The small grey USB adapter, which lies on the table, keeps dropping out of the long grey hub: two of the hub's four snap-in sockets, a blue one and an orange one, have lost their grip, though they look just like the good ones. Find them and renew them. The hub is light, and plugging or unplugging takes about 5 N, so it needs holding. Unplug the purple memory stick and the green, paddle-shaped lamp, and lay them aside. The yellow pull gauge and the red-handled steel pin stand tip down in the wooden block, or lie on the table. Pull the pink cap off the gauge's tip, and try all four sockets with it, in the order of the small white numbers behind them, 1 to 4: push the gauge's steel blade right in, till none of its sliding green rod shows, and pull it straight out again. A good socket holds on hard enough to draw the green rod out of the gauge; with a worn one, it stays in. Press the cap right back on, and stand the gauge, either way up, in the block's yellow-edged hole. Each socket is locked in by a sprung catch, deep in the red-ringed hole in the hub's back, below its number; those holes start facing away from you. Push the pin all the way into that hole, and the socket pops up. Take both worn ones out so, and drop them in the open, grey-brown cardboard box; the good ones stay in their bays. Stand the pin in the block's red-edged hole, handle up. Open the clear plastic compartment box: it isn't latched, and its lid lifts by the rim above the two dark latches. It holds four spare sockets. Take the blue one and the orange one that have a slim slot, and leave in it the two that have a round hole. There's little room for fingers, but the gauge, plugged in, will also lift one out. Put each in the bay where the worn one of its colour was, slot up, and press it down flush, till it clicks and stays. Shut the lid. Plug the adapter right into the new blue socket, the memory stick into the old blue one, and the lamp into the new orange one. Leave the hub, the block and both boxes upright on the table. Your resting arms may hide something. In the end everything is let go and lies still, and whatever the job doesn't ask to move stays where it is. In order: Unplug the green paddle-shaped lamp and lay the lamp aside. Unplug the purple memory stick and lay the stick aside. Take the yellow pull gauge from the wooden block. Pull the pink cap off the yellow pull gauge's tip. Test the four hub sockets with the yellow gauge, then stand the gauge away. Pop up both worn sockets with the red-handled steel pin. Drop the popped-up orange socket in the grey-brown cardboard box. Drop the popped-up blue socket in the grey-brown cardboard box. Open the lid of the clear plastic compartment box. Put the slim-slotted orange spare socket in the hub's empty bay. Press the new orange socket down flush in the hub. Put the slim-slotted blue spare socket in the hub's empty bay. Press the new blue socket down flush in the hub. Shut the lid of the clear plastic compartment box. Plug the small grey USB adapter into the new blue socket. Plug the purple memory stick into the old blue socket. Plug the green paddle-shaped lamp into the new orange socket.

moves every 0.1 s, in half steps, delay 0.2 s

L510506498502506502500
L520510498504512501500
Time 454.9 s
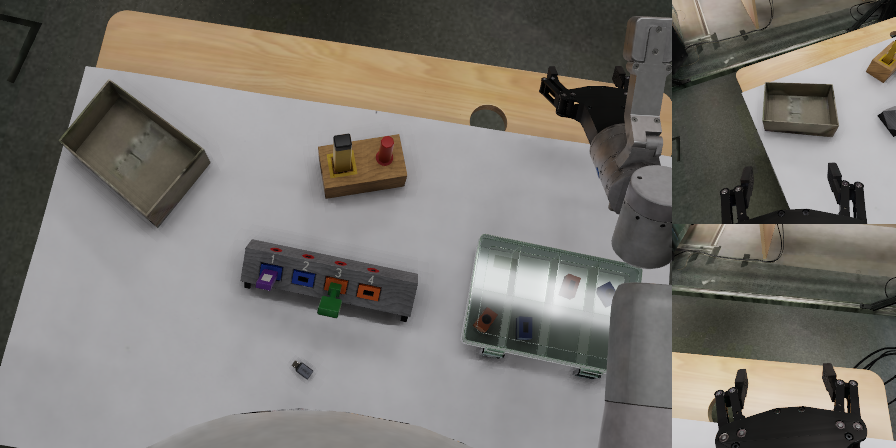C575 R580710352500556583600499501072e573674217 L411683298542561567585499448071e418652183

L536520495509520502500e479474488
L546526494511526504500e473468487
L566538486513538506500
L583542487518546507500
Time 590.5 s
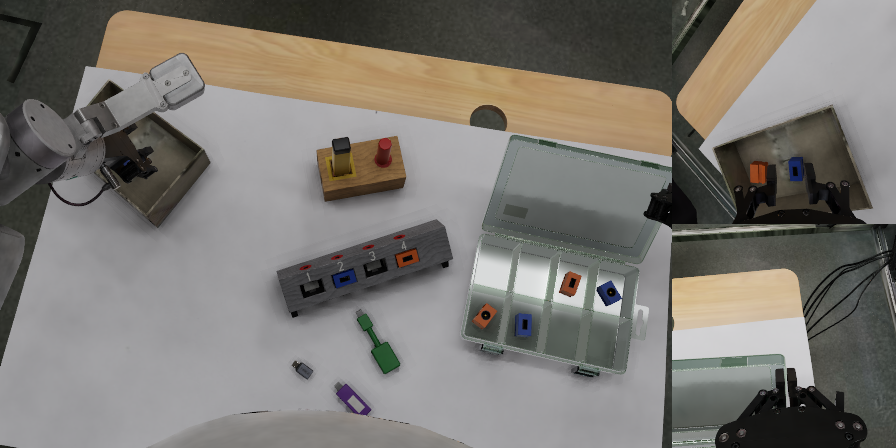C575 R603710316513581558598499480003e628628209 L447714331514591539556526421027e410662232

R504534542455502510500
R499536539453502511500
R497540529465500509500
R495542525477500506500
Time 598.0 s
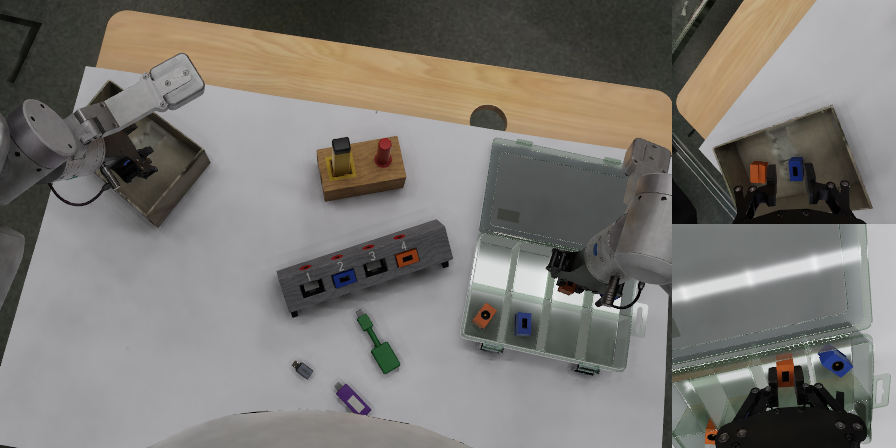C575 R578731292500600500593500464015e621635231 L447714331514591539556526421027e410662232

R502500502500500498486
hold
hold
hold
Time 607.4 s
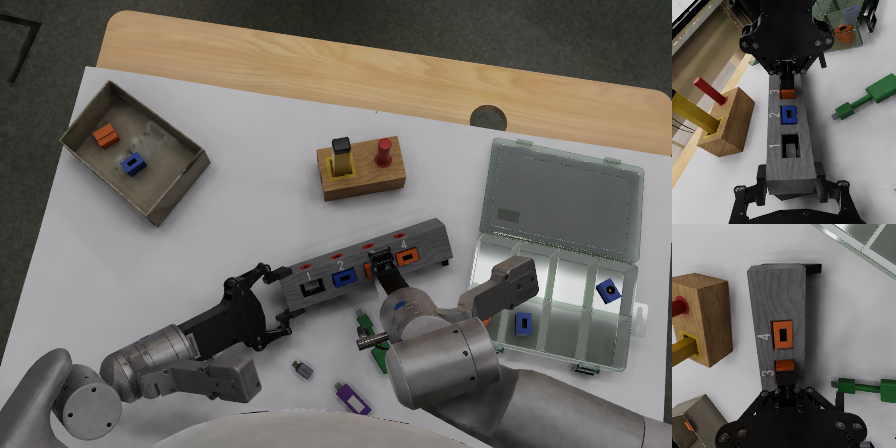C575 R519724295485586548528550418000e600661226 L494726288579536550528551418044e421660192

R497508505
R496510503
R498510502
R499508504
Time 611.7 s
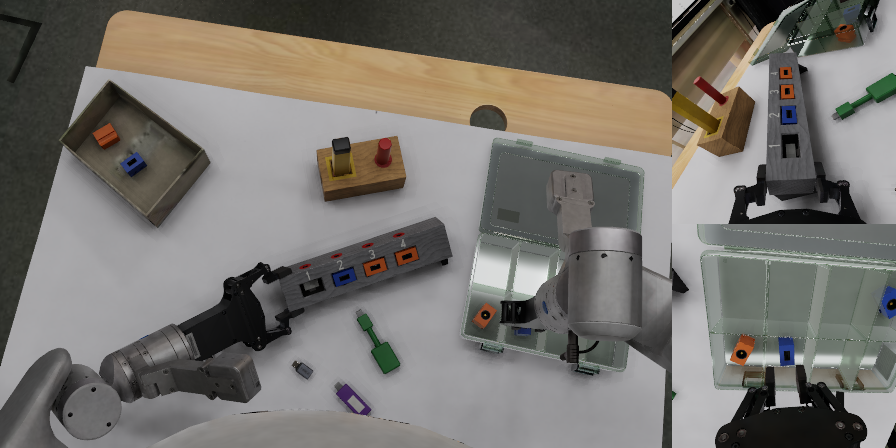C575 R563724278500600500600500492020e623632231 L493726288579536550528551418044e421660192

hold
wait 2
R500504500
R500508500
R500510500500498500500
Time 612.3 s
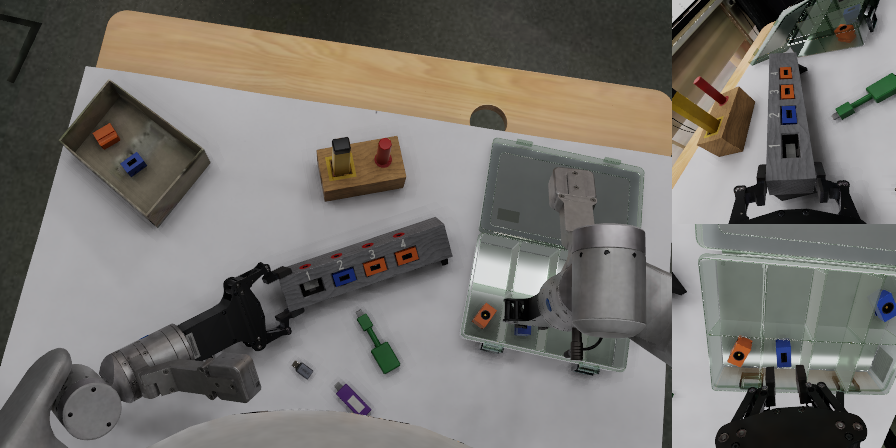C575 R563724279500600500600500492020e623631231 L493726288579536550528551418044e421660192

R498510498
R498512498
R498514498e498496511
R498516498e498496513
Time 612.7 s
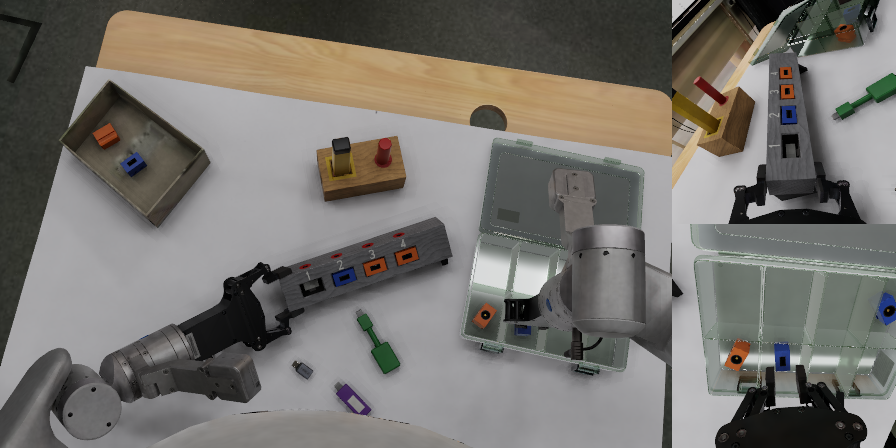C575 R564725279500600500600500493020e623631231 L493726288579536550528551418044e421660192

R499512506
R499512504
R498514500
R498518498
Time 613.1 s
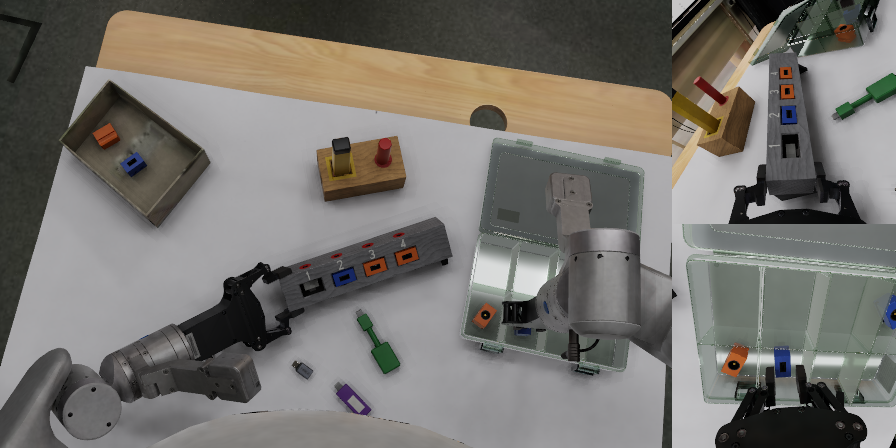C575 R564728279500600500600500493020e622631233 L493726288579536550528551418044e421660192

R496518499
R496512499
R496508499
R498504500
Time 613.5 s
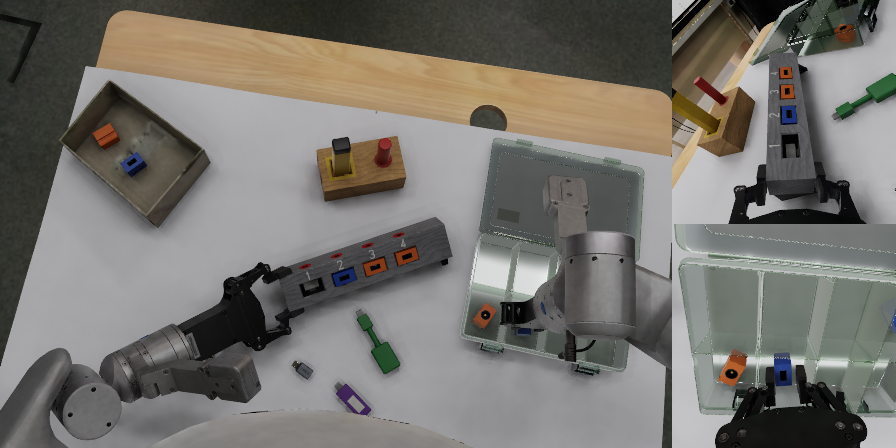C575 R564731279500600500600500493020e622632233 L493726288579536550528551418044e421660192

hold
R498502500500498500481
R498502500500498500481
R498500500500498500486
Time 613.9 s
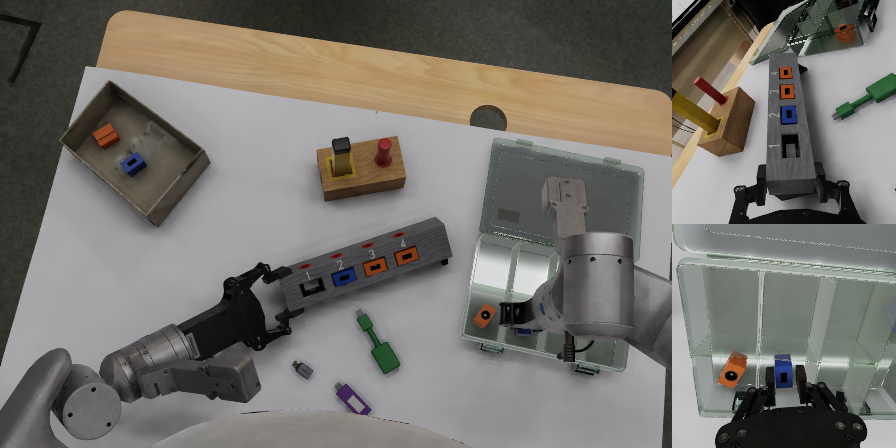C575 R564731279500600500600500493018e622632233 L493726288579536550528551418044e421660192

R498500500500500500486
R496500501500500500486
R496500501
R498500500
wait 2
R498492500
R498482500
R500470502
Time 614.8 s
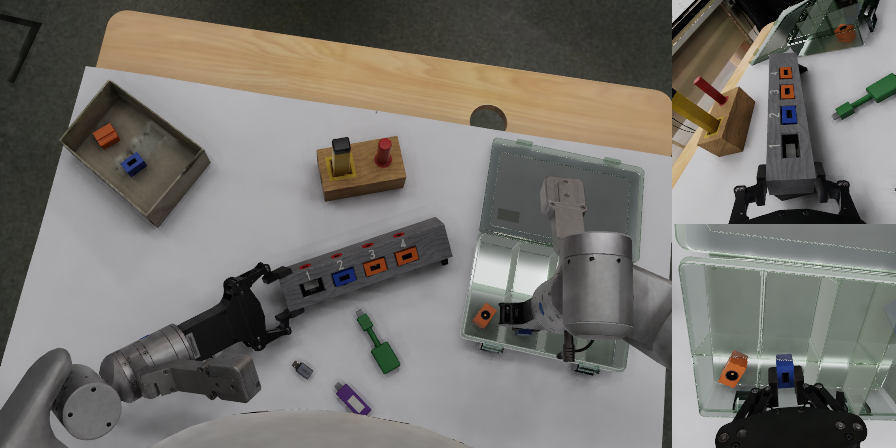C575 R564731279500600500600500494015e622632233 L493726288579536550528551418044e421660192

R501464504
R501460504
R501458504
R501462504
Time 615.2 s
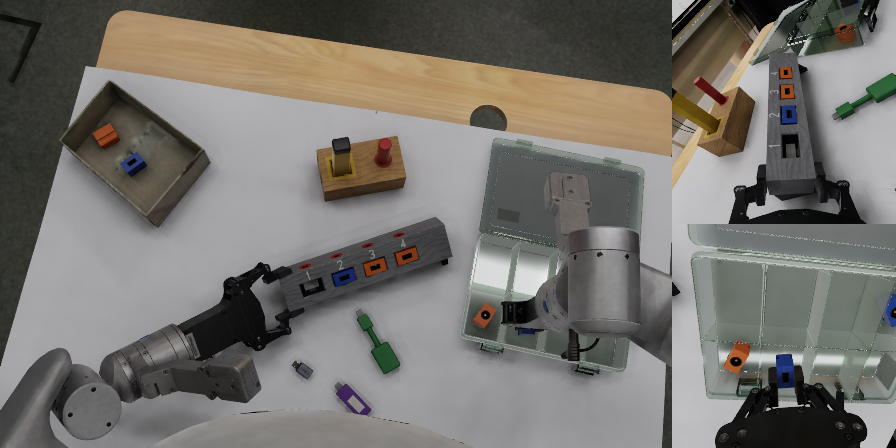C575 R563726278500600499600500493015e623630233 L493726288579536550528551418044e421660192

R501466504
R492478503502504502490
R487488505505508503490e503486508
R470496502505516505490e499492508
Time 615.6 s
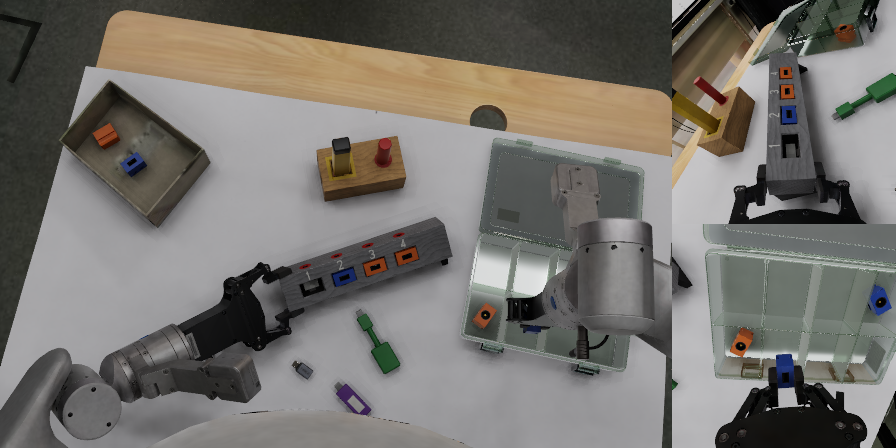C575 R563719279500600500600500493015e624627232 L493726288579536550528551418044e421660192

R458496504508522509490
R434498504510532512490
R419500503511540516490
R400502500514544520490
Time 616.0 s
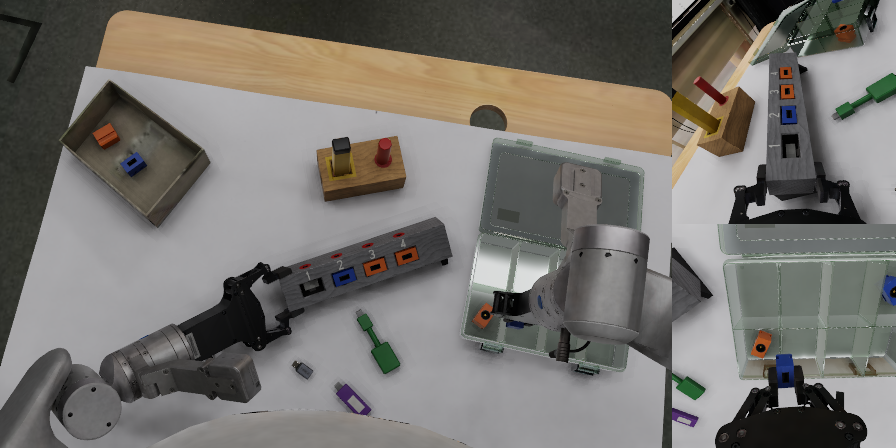C575 R557718280496600505597505478015e623627233 L493726288579536550528551418044e421660192

R388502500516550521490
R378502498515552524490
R376502499515550524490
R378502498514550522490
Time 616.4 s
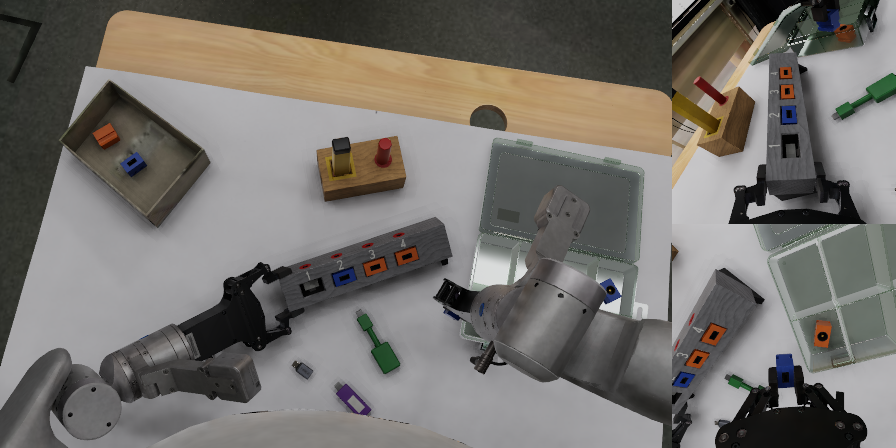C575 R539718283488597520582521447015e618636235 L493726288579536550528551418044e421660192

R377502496515548524490e415586512
R389504496510542523490e416576506
R401506494508538519490
R422502498509530515490
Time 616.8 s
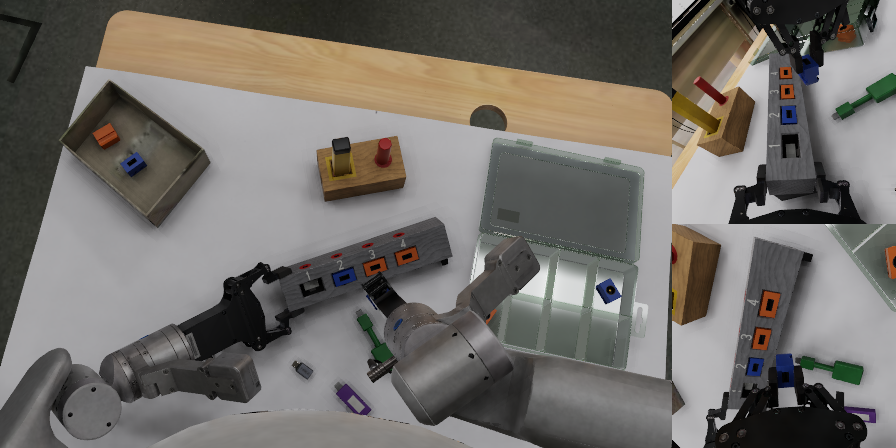C575 R517718285484591537553540425015e604651239 L493726288579536550528551418044e421660192

R434502496506522513490
R455502500504516509490
R467500500503512506490e466528480
R484500499503506504490e480520479
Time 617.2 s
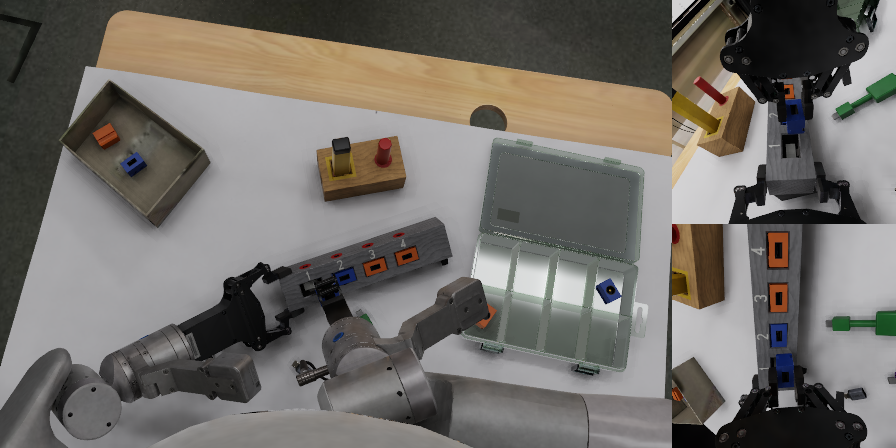C575 R504718286485587546532548419015e592660239 L493726288579536550528551418044e421660192

R490504492
hold
hold
hold
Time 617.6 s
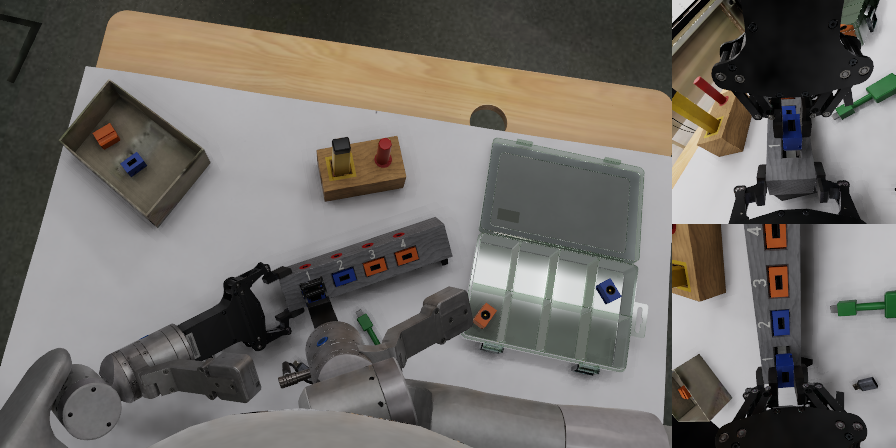C575 R501719286484586548528550418015e588663237 L493726288579536550528551418044e421660192

hold
R498502502
R499506504498498500490
R497506505
R499506504500498502490e498512476
R496506503e495514472
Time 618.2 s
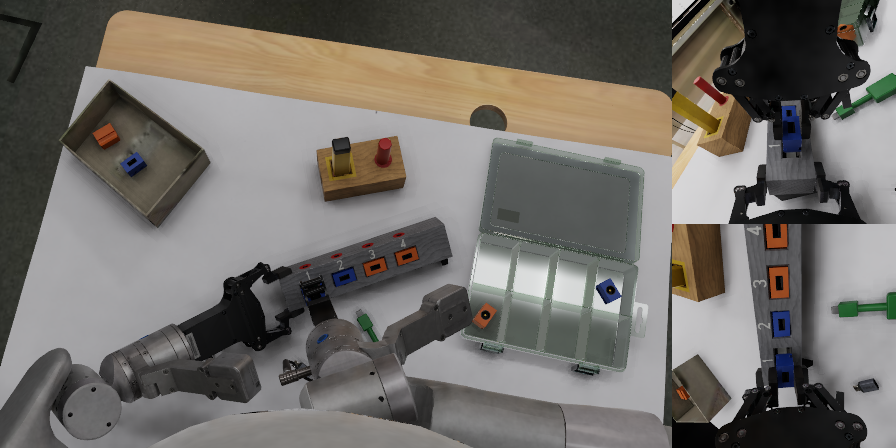C575 R500719286484587547528550418015e588664236 L493726288579536550528551418044e421660192

R500510498
R498508502
R497504505
R496504503
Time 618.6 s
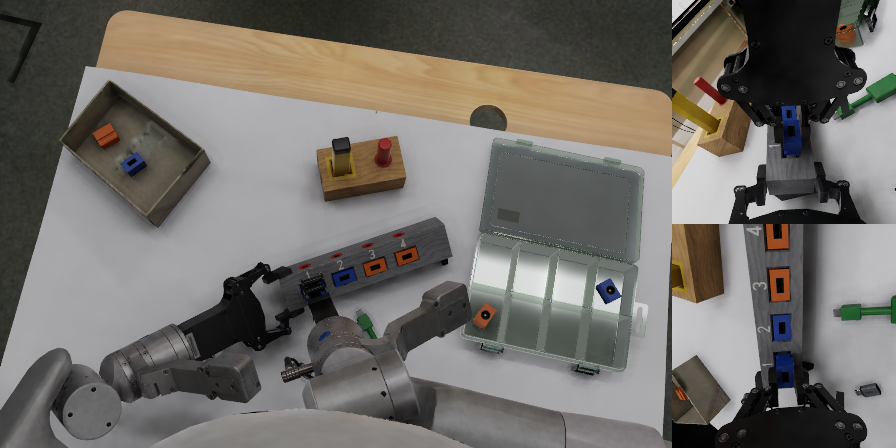C575 R500721287483587547529550418015e588665233 L493726288579536550528551418044e421660192

R496504503e493510483
R496506503e490510481
R498506500
hold
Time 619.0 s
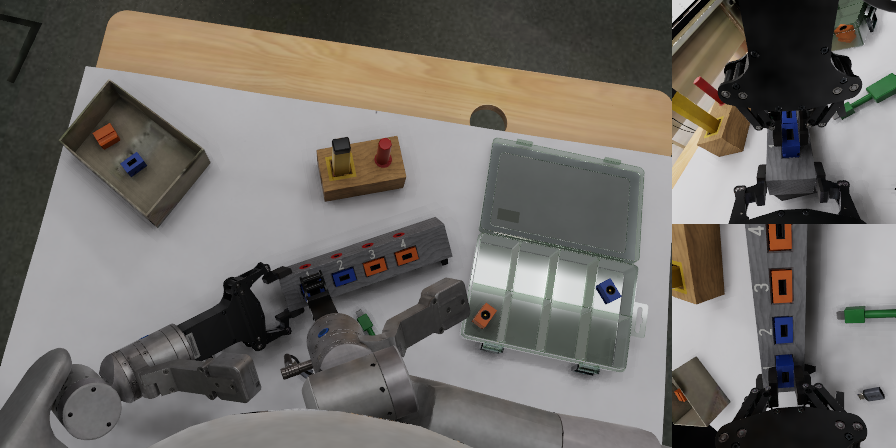C575 R500722288483587547529550418015e587666231 L493726288579536550528551418044e421660192

hold
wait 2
R498502502
R496504503
R498504502500500500514
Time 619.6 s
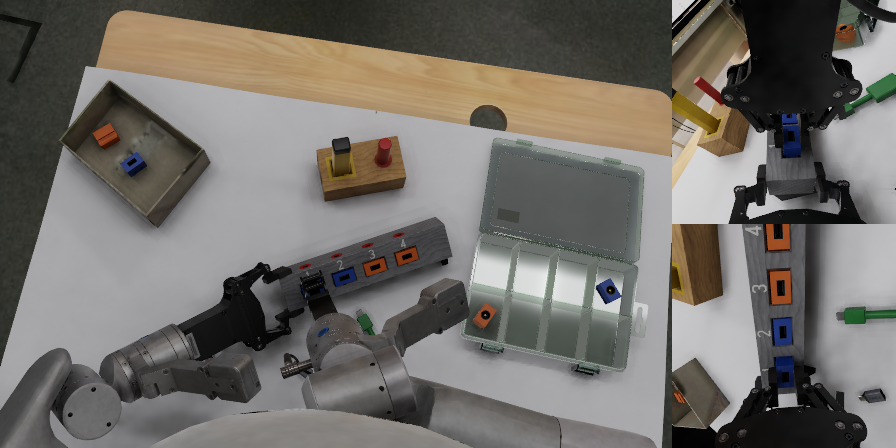C575 R500722288483587547529550418015e586667230 L493726288579536550528551418044e421660192

R498500500500500500507
R500500500500500500505
hold
hold
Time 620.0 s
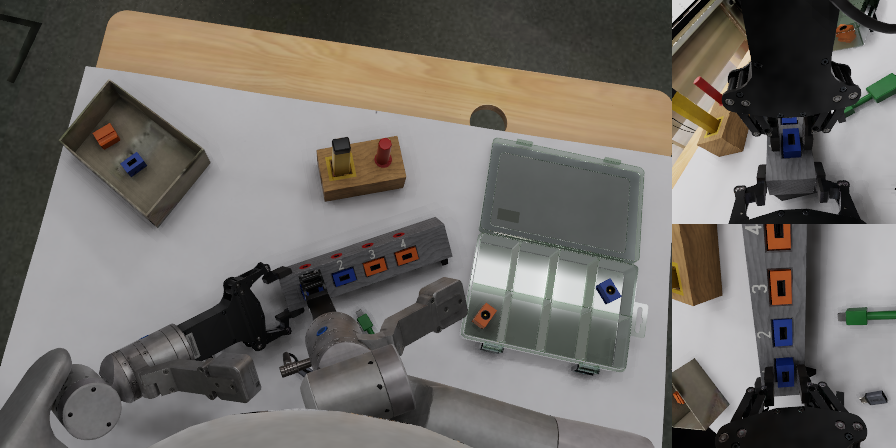C575 R500723288483587547529550418022e586667230 L493726288579536550528551418044e421660192

hold
R501492496
R502484491
R503486495500500500479
R502494500500500500479e501502492
R502500502500500500488e498504490
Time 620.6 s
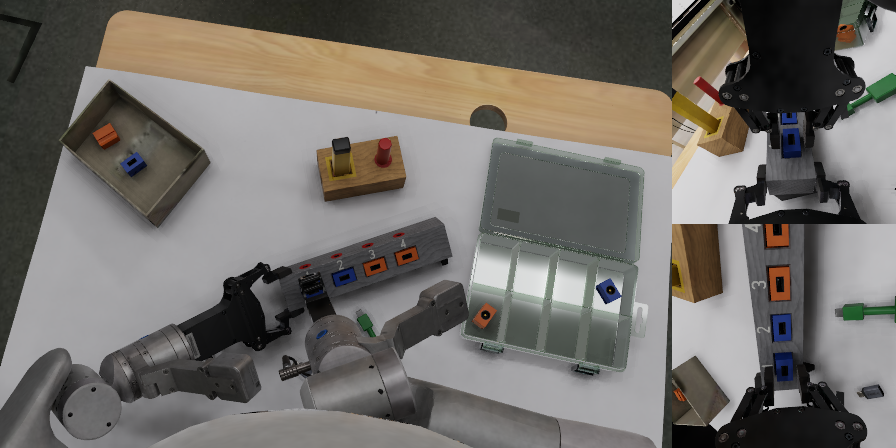C575 R500721287483587547529550418018e586667230 L493726288579536550528551418044e421660192

hold
hold
hold
R498506502
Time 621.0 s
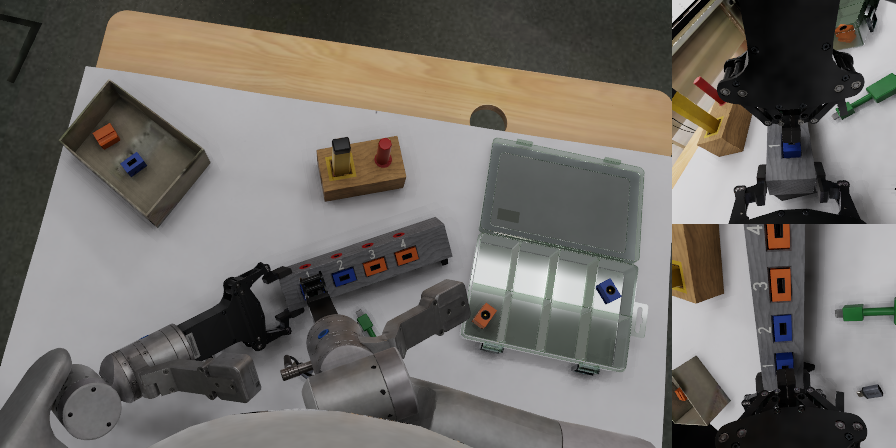C575 R500721287483587547529550418000e586667229 L493726288579536550528551418044e421660192

R495512507
R495512507
R497510505
R498508502
R498508502
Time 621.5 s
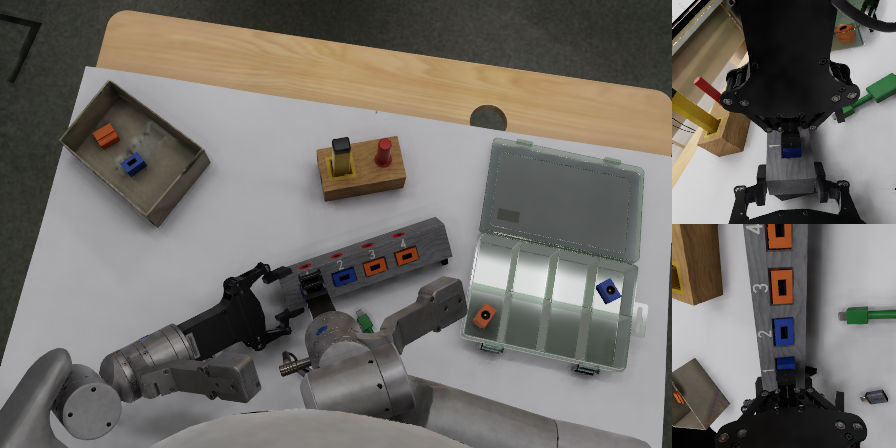C575 R500723289483587547529550418000e585668229 L493726288579536550528551418044e421660192

R497508505e492508487
R497508505e490508488
R498510502
R499510504
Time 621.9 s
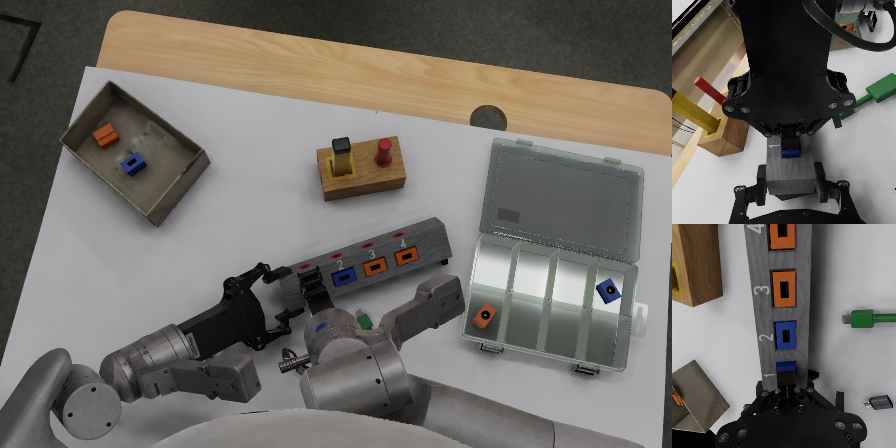C575 R499724290483587547529550418000e584668228 L493726288579536550528551418044e421660192

R500508502
hold
hold
hold
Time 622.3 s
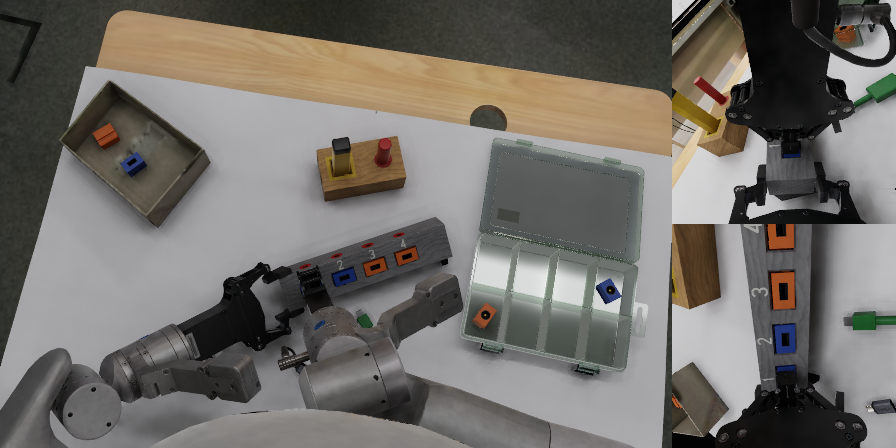C575 R499726290483587547529550418000e584669227 L493726288579536550528551418044e421660192

R501494496
R502486491
R506478487
R506474487
R506478489
R505482493
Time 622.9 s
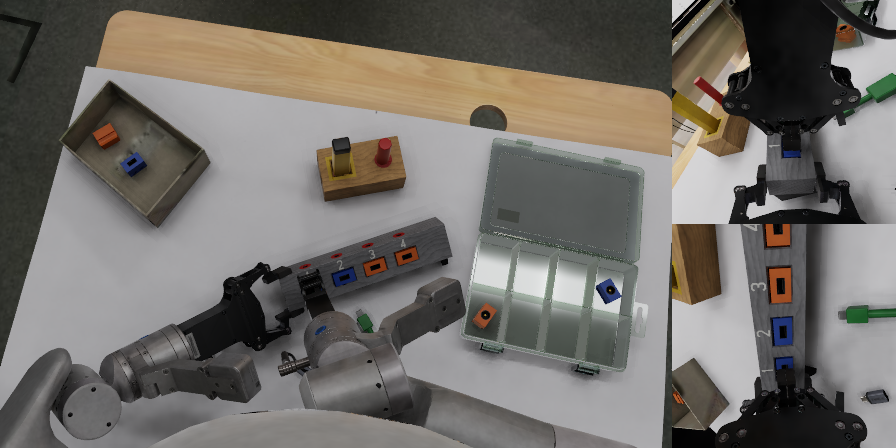C575 R499723288483587547528550418000e585668227 L493726288579536550528551418044e421660192

R506490497e501502492
R502496500e499504492
hold
hold
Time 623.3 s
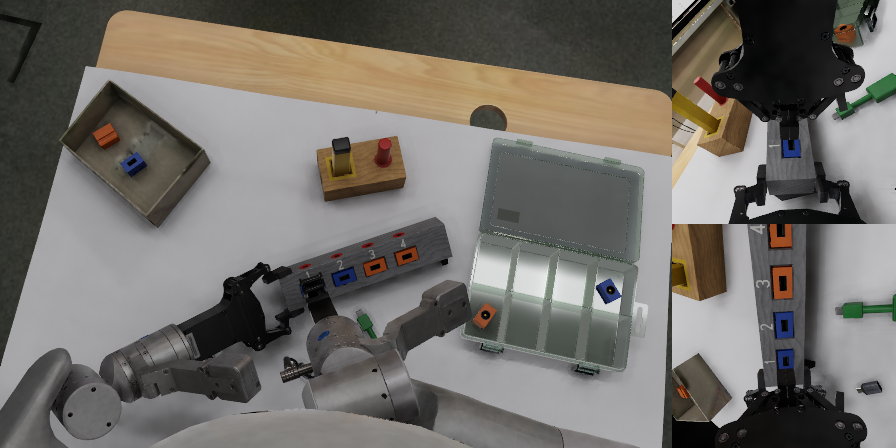C575 R500720287483587547529550418000e586668227 L493726288579536550528551418044e421660192

hold
R513500504500496498500 L502500500500502500517
R524500510499494496500 L502500500500502500517
R551500523499488494500 L502500500500500500515
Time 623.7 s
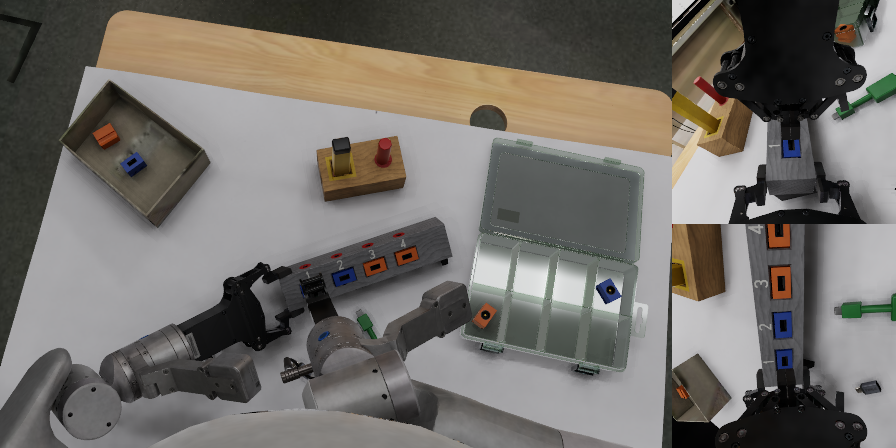C575 R500720287483587547529550418000e586668227 L493726288579536550528551418044e421660192

R566498528499484492500 L507490503
R597498541497478486500 L507488503
R610498545497472484500 L507488505
R617496551499474484500 L506476497
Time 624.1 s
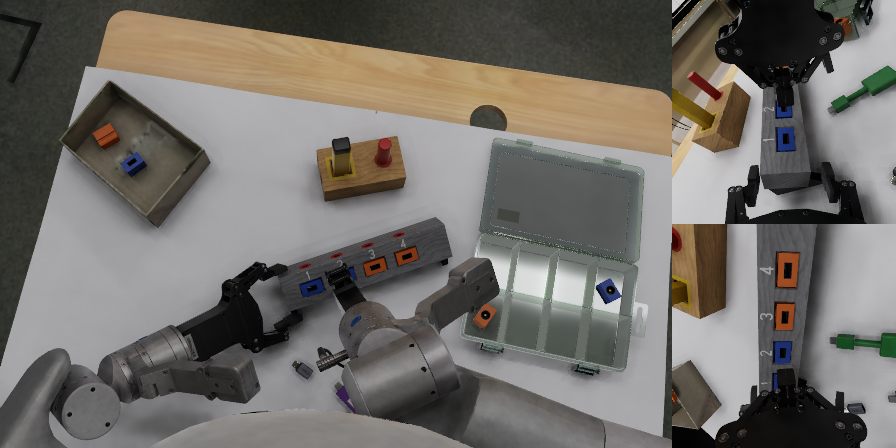C575 R509720289481589542540546421000e594664227 L493728287578538549527550418059e421660192

R612496546497476484500 L502464489
R601498542497480484500e555444512 L499456482
R591498540497484486500e545450512 L496456480
R597498541495478487500 L506464487499500496500
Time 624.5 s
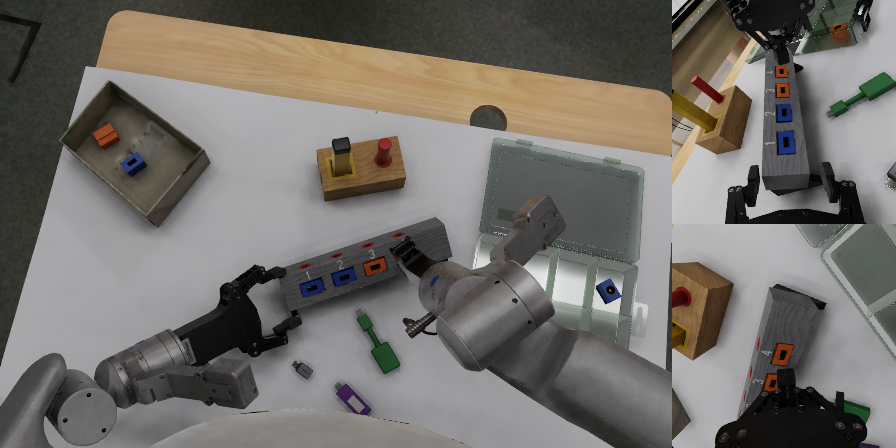C575 R529721297482592535560538429000e608653228 L492725286578538549527550418059e420658190

R608498545493474485500 L515472493
R621498551493476483514 L533476502497500496500
R619498551493476483514 L547480503493500497500
R628502554493474483512 L571476509489500496500
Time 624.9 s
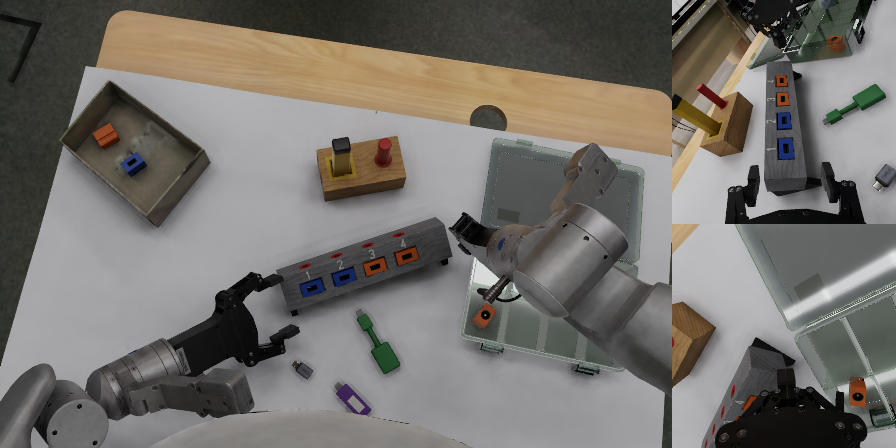C575 R548721303485595526575528440001e615644230 L493721283578539548527549417059e419655187

R632504553491472483500e507480515 L590476512487500496500
R633508550490472481500e500488520 L615472517483498495500
R629512549491474483500 L632474518479498494500
R610512545492478487500 L644472520476498490460
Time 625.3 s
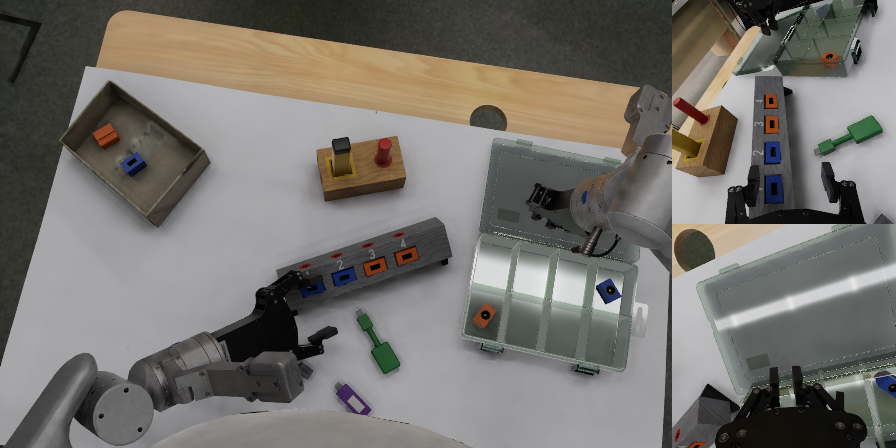C575 R573723312492598517589515456013e618638233 L506721283577546544527539412059e425659188

R597512539492482489500 L646476520474498491460
R549506523497490494500e490498520 L592478515486500492460e542528539
R538504519497492496500 L590478516489500494471
R518504511498494498500e496496511 L557490510491500498483e513518538
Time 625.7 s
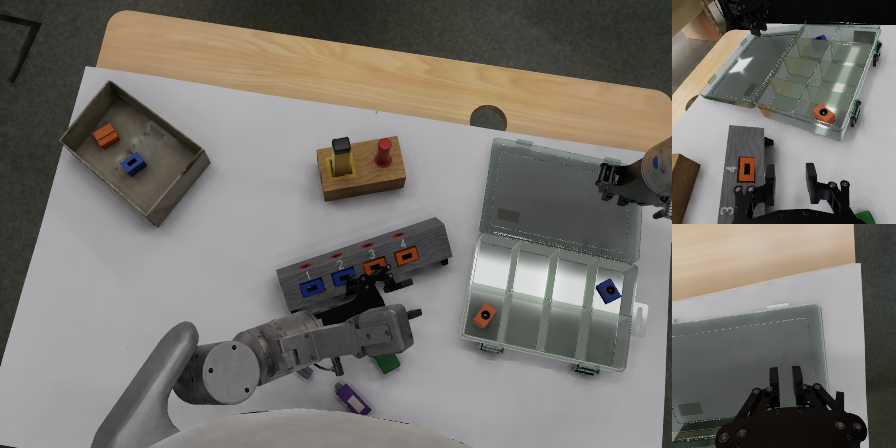C575 R593726319498599510595505470013e617636239 L531720285578552536529521407023e439668195

R511500506e499496506 L538476509501500494500e491510530
R520502510500494498500 L557492510491500498500
R522504510500494498500e498494511 L560490505489500496500e521516539
R524504510499496496500 L578480512491500494500
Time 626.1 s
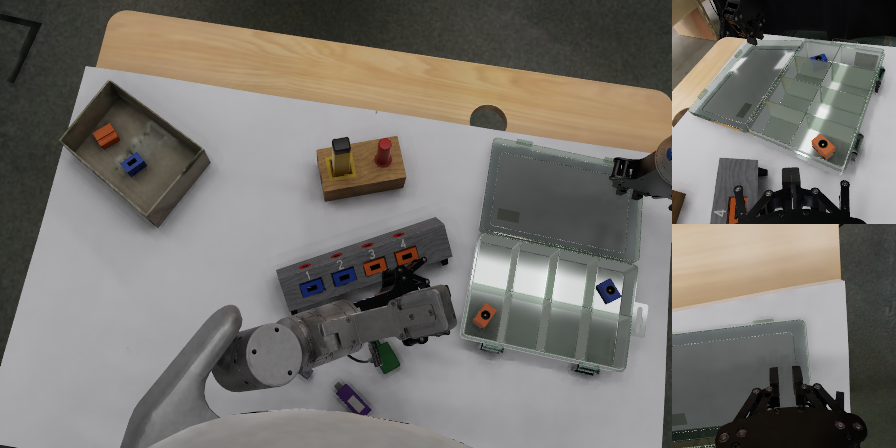C575 R598727320499600509596503474013e616636241 L540720286577554533530514406000e442671202

R511500506e498494511 L544492506e511510539
R518502509498496498500 L569482510491500496500
R520502509 L558492507491500498500
R520502509500496498500 L560482507493502495500e526508542
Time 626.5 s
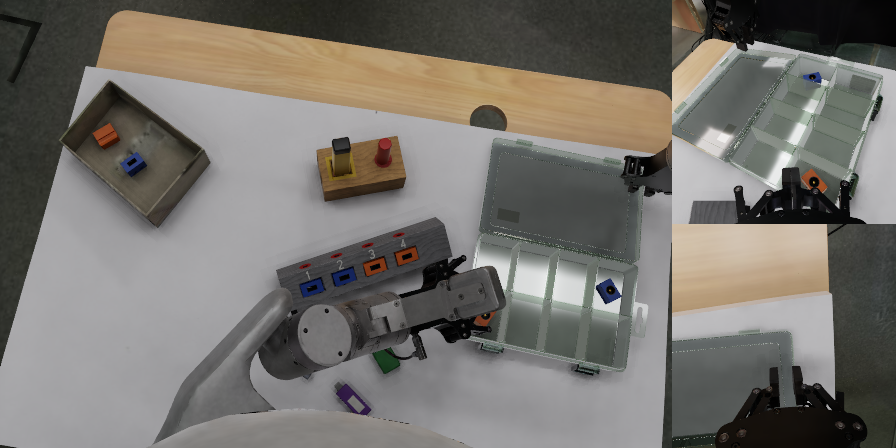C575 R602728322501600508597501477013e615635243 L552721287577557528531506405000e447674210

R509500504 L538490505e504506542
Re504480511 L530488509500502498500
Re504480509 L519488505
R509494504 L515484503
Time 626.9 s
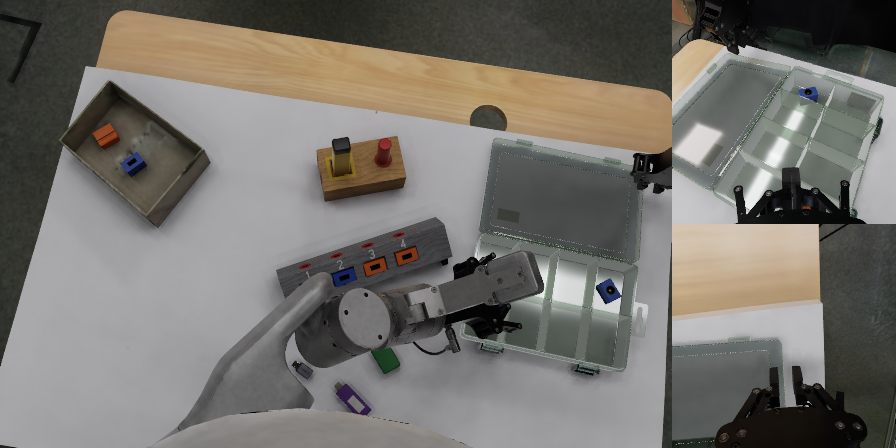C575 R604729322501600507598500479013e614634244 L560721288577559525530501405000e451675216

R505496503 L511484502
L509484502
L509484502
L509484502
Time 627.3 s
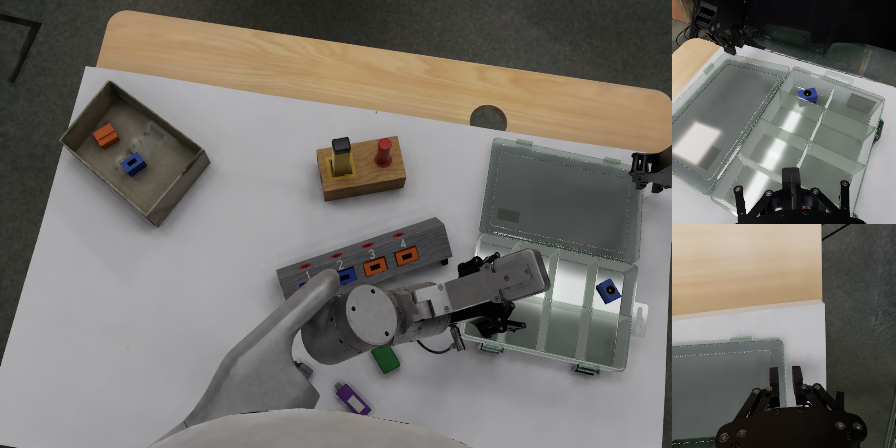C575 R604729323501600507598500479013e615632245 L561722288577559524530500405000e452675218

L509484502
L509484502
L509488502
L504492501
L502496502
hold
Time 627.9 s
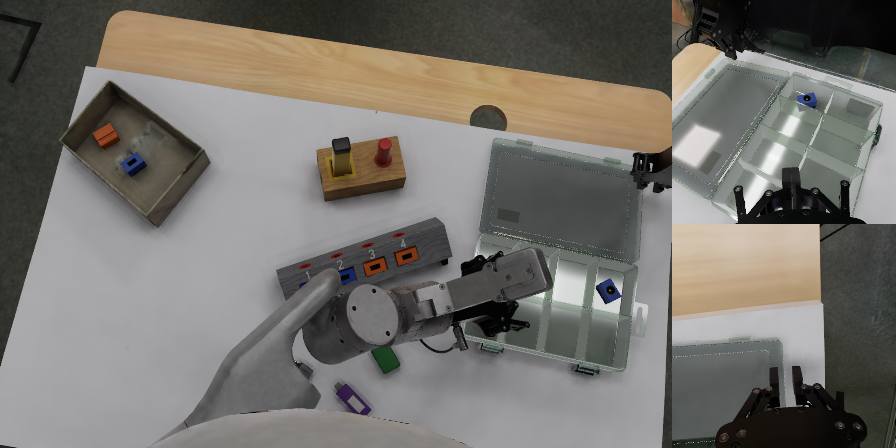C575 R604728323501600507598500479013e615632245 L562720288578558524530500405000e452675218

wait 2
R498512502 L500498500500498500508
R499524504
R494528501 Le485502517
R492524499 Le480502524
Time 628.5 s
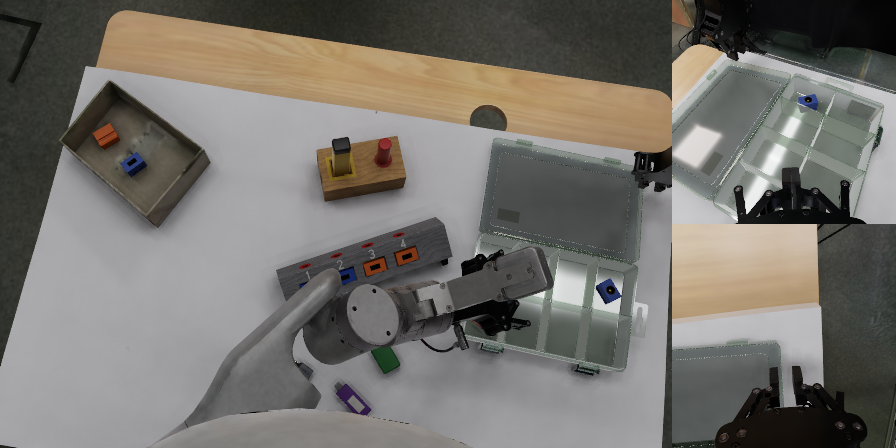C575 R605730323502600508598500479013e615632246 L562720288578558525530500405000e452675218

R494520499e492494514
R496516499e495492515
R501510504 L500508502
R497510505 L498516502e487500517
